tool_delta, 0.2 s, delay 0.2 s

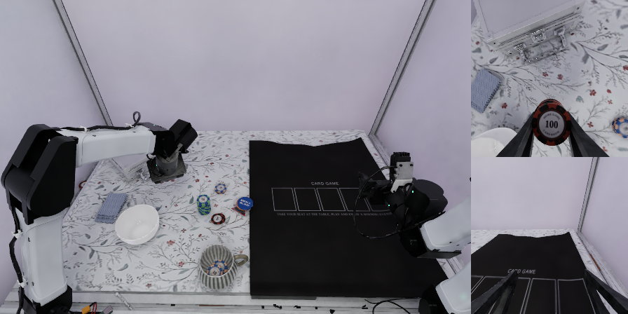R 409 552 522, -4 14 99, 100 2 4, 95. L -230 589 564, -26 88 41, 90 7 43, 41. Camera 680, -1 67 74, 100 2 0

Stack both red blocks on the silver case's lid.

R500500500500500500500 L562480511489505507488
